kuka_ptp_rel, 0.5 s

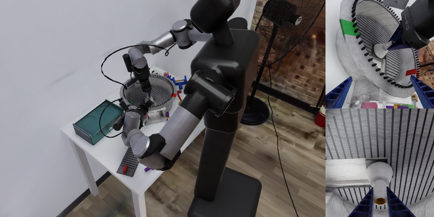R joints -86 -26 84 -56 -88 81 -82, 411 -107 79, -9 -9 -99, 67 -74 1, 22. L joints -25 54 -45 -97 119 27 119, 368 39 114, 33 -85 -41, -47 -52 71, 103. Camera -151 858 1044, 31 -65 -70, -90 -44 1

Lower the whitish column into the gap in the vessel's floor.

R: PTP_REL {A1 0.06, A2 0.06, A3 -0.12, A4 1.24, A5 -0.11, A6 0.04, A7 -1.21}
R: GRIP(0.0)
